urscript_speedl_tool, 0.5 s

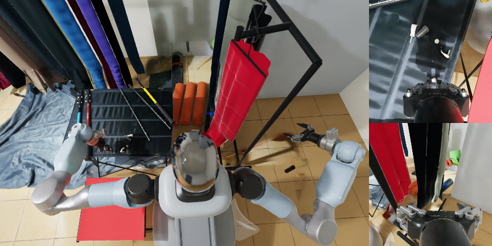R 567 1012 479, -44 60 67, 84 0 55, 104. L -514 1218 437, 13 99 5, 31 0 -95, 12. Camera 1232, -2 89 46, 100 2 0

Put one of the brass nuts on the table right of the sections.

speedl(in_tool([0.000, 0.000, 0.000, 0.00, 0.00, 0.00]), a=5) # right
rq_move(0) # right
speedl(in_tool([0.007, 0.001, -0.048, 0.00, 0.00, -0.01]), a=5) # left
rq_move(255) # left
